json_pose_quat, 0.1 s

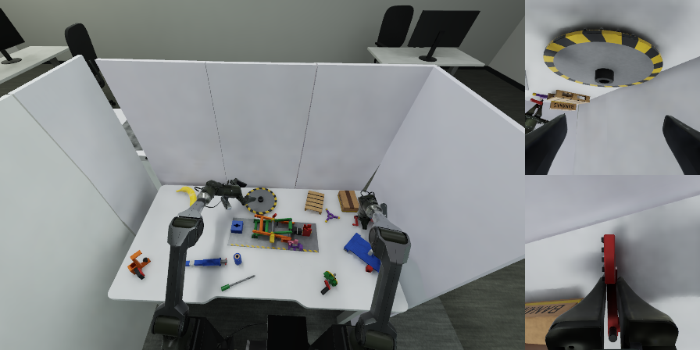R 496 -452 23, 23 -31 -92, -95 15 -28, 10. L 572 128 97, 41 -71 -57, 86 51 -3, 99. Camera -95 19 944, 68 4 -73, 5 -100 0
{"right": {"position": [0.496, -0.452, 0.023], "rotation": [0.009, 0.621, -0.759, 0.195], "gripper": 0.010}, "left": {"position": [0.572, 0.128, 0.097], "rotation": [0.398, 0.433, 0.772, -0.240], "gripper": 0.099}}

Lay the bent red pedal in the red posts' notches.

{"right": {"position": [0.496, -0.451, 0.026], "rotation": [0.009, 0.622, -0.759, 0.195], "gripper": 0.000}, "left": {"rotation": [0.398, 0.433, 0.772, -0.239], "gripper": 0.100}}
